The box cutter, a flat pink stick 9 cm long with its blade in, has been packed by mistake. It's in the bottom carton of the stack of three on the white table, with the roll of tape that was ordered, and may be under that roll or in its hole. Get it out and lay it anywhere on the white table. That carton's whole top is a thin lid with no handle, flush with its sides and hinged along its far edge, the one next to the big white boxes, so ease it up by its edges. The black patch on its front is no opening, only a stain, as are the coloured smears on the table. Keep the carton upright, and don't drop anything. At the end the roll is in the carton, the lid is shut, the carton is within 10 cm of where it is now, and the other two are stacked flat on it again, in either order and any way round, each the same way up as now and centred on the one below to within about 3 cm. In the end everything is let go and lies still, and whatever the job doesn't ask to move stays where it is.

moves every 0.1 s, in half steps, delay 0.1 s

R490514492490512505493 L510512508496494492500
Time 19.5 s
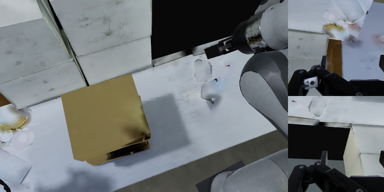C564 R553642357478588542410498456087e604599216 L389643277480587544412504452088e469598150

R480528485480524510493 L522522516493486485500
R467542478468534512484 L537538534486478474500
R462546476463540515490 L547546542482470466500
R459548473461542516481 L549552547481468462500
R460548474462544517489 L550552545481468462500
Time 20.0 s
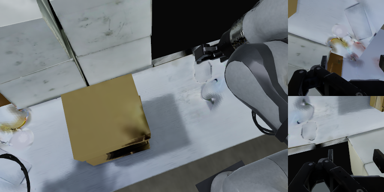C564 R545653351476594523403478491069e599592221 L399654284495595530429517432088e464588161

R461548472462542517479 L551552543481470462500
R461548472462542517489 L552550546481470464500
R459550473462542517479 L552550546481468464500
R460550474462542517488 L553550544481468462500
R459550473462542517479 L552552546483468462500
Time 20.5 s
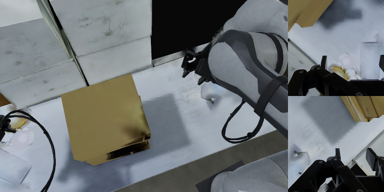C564 R536665344467594502412468536043e594586229 L412667294520597516457523413088e454577180

R460548474462542517488 L549552547483468462500
R458548475462542517479 L552550546481468462500
R458550475462542517487 L552550546481468462500
R458552475464544517478 L549550547483470462500
R458550475464544517486 L552552546483470462500
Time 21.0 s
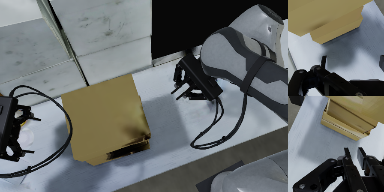C564 R524680336448584485444479581015e591579240 L427683306552585511497515401088e442572203

R453562477464542517484 L551562537485470465500
R447572482464540517491 L551568530485472469500
R453568488474530514495 L540558518491480478500
R464552494484522509500 L528542512494488485500
R481520500492512504500e482492528 L511516506498494493500
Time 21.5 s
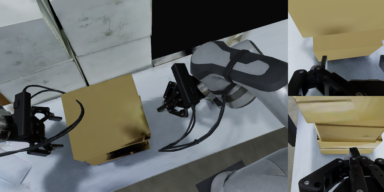C564 R513695331432571483475499597000e588575253 L439698312569571514520500402088e435574220

R494508500 L503506503
hold
hold
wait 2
R486508493 L518508502
R470518488500498500500 L535518502
